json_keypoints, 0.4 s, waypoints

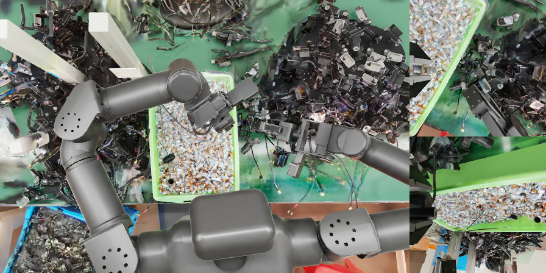R 289 -145 184, 32 81 -50, 10 49 87, 40. L 306 -40 253, -7 -27 -96, -88 -44 19, 15. Camera 190 36 1321, 7 -1 -100, -8 -100 0
{"right": {"points": [250.8, -242.0, 243.8, 285.6, -159.6, 158.5, 291.6, -130.3, 210.0]}, "left": {"points": [314.2, -6.8, 368.3, 290.3, -47.2, 256.5, 321.0, -31.8, 249.8]}}

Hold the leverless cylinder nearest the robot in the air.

{"right": {"points": [236.0, -213.2, 248.1, 303.2, -126.9, 197.9, 312.5, -126.1, 215.5]}, "left": {"points": [314.2, -6.8, 368.1, 296.9, -43.9, 254.9, 314.4, -35.1, 251.1]}}
